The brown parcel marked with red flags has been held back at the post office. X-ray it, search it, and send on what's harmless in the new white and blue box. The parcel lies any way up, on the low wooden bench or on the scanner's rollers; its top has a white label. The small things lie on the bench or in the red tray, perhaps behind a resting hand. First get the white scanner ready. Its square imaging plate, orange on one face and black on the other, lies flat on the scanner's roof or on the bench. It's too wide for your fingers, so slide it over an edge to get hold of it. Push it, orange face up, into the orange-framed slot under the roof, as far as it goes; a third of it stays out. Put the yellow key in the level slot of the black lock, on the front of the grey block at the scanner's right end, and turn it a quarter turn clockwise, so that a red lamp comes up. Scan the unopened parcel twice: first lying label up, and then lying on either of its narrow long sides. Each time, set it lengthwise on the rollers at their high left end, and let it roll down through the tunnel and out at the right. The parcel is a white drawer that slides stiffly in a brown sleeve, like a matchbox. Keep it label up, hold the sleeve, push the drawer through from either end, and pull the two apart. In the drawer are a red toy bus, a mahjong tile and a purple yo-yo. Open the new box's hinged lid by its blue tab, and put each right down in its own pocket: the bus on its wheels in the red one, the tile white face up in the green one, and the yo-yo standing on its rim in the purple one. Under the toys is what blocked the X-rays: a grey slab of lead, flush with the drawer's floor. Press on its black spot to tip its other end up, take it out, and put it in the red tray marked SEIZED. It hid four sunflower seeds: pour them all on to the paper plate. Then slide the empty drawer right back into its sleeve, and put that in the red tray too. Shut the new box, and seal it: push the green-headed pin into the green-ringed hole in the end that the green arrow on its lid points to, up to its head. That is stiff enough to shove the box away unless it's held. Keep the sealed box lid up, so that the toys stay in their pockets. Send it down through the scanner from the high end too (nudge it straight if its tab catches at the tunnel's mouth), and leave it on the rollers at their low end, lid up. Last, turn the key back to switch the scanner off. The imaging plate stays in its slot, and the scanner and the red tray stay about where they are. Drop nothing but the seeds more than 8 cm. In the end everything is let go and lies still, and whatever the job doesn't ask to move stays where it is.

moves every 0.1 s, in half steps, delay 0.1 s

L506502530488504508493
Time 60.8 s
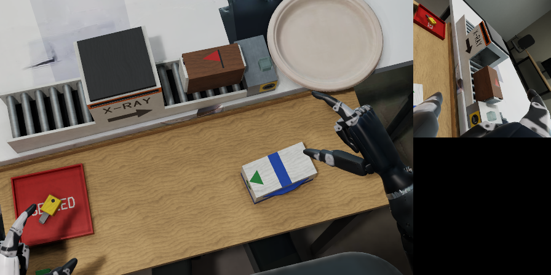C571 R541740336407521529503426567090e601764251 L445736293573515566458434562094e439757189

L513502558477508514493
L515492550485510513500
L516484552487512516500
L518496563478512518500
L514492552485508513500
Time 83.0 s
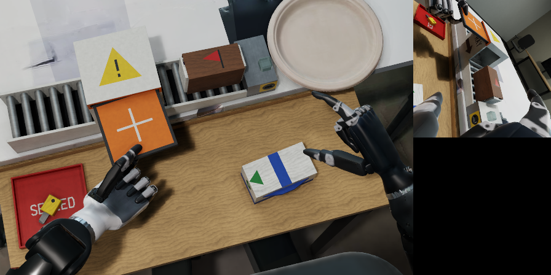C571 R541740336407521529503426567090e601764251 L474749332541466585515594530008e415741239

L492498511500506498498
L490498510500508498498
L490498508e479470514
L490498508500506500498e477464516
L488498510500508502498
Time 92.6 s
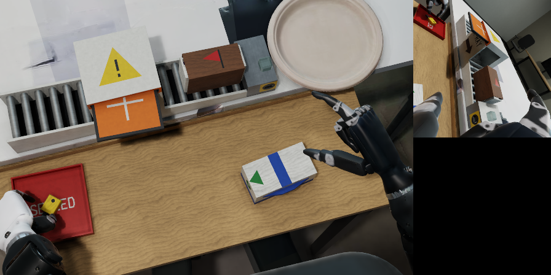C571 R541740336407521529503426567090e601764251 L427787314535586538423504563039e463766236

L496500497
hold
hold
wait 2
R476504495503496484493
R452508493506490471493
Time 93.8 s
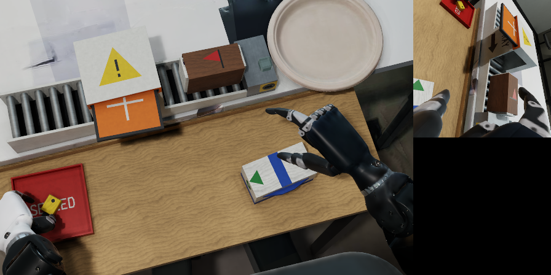C571 R525745333417552521469427561072e600761262 L427787313535586538422504563039e463766236

R438492496511488463493
R438490496511486465491
R436488496513486466494
R436490496513486466490e442480560
R432488495510486467493e430482556
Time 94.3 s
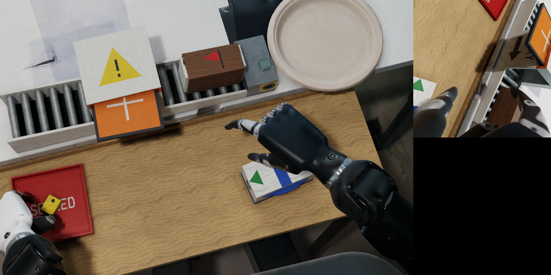C571 R512749332438577518440439552054e593755276 L427787313535586538422504563040e463766236

R424488491510484469492
R423490489510484467495
R428490494510486467495
R428488494510486467500e410468544
R428488494510486467500e405466539
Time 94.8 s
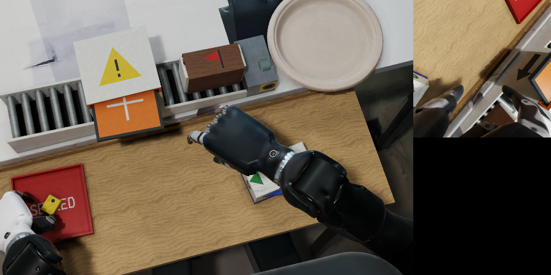C571 R498751330464591518418459540043e579749287 L427787313535586538422504563040e463766236

R423490485508486471500
R443486489508490481500
R454486493507490485500
R464494497505492483500
R466498497505492483500
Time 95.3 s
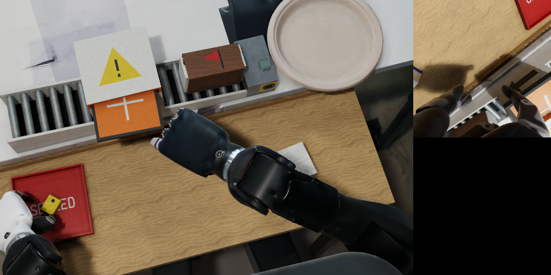C571 R486751328480596519409475533043e565743293 L427787313535586538422504563040e463766236

R468494498505494487500
R474494497504496489500
R482494497503496494500
R487496504
R492500511500498498500
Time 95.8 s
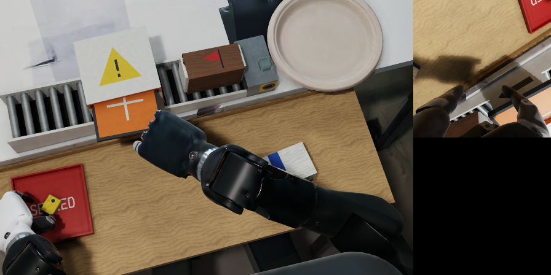C571 R482751328487597521406481530043e559739295 L427787313535586538422504563040e463766236

R489500512
R488498510502498498500
R491498504
R494496501e500490508
R494496499e500490508
